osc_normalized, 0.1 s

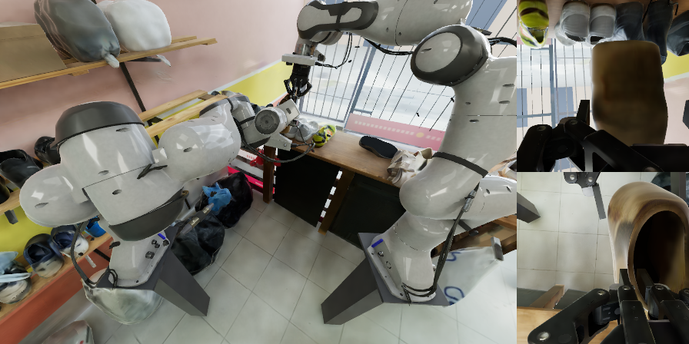R 527 -118 366, -25 15 -95, 46 89 2, 12. L 463 -65 311, 88 -19 -43, 25 96 8, 89. Camera -313 -2 716, 72 5 -69, 5 -100 -2

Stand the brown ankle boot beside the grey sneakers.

[0.000, 0.000, 0.000, 0.000, 0.000, 0.000, 1.00, 0.007, -0.002, -0.005, 0.000, 0.000, 0.000, -1.00]
